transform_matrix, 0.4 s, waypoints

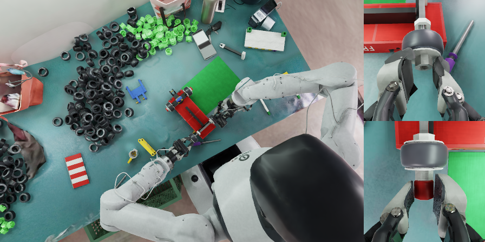R 280 -75 69, -13 52 -85, 97 24 0, 23. L 232 123 66, 19 -91 -38, -98 -21 1, 20. Camera 296 130 1265, 4 -2 -100, -48 -88 0
right matrix: -0.198 0.972 -0.130 0.280 0.822 0.237 0.518 -0.075 0.534 -0.004 -0.846 0.069; gripper: 0.023
left matrix: 0.085 -0.978 0.190 0.232 -0.367 -0.208 -0.907 0.123 0.926 0.007 -0.377 0.066; gripper: 0.020

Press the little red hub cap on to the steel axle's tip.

right matrix: -0.198 0.972 -0.129 0.281 0.823 0.237 0.517 -0.075 0.533 -0.004 -0.846 0.069; gripper: 0.000
left matrix: 0.085 -0.978 0.191 0.234 -0.367 -0.209 -0.906 0.114 0.926 0.007 -0.377 0.066; gripper: 0.000
